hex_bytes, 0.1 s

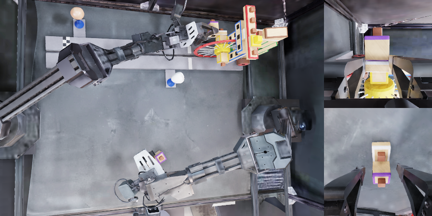R 204 824 -131, 25 96 14, -54 1 84, 50. L 405 766 334, 95 1 31, 1 -100 -1, 31. Camera 870, 27 96 7, 96 -27 0

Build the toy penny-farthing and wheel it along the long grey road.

800800800800800800356800800800800800800FFF
